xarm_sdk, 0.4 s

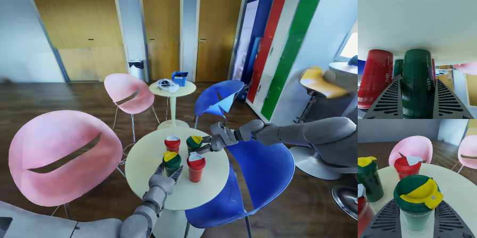R 646 -58 81, 22 81 -54, 96 -26 0, 92. L 510 58 87, 92 -26 -28, 27 96 -1, 84. Base. Camera 48 25 662, 84 0 -54, 0 -100 0
right.set_servo_cartesian([645.9, -58.0, 80.8, -179.9, -57.0, 74.6])
right.set_gripper_position(649)
left.set_servo_cartesian([510.3, 58.4, 87.2, -178.6, 73.8, 165.8])
left.set_gripper_position(595)
base.move(0.0, 0.0, 0.0)

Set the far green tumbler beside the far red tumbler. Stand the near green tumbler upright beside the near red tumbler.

right.set_servo_cartesian([647.6, -54.9, 82.6, -180.1, -57.7, 74.7])
right.set_gripper_position(577)
left.set_servo_cartesian([508.7, 60.5, 82.9, -179.1, 73.4, 165.5])
left.set_gripper_position(518)
base.move(-0.1, 0.0, 0.0)
